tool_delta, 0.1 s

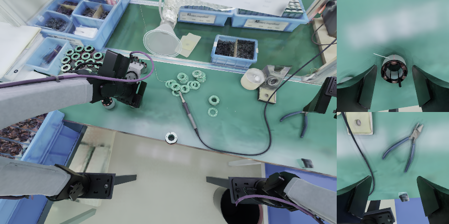R 486 415 177, 14 87 47, 96 0 -28, 86. L -157 520 284, 20 87 45, 91 1 -42, 66. Camera 556, -2 92 39, 100 2 0

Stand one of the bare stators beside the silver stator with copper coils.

R500500500500500500501 L498500503500498500460
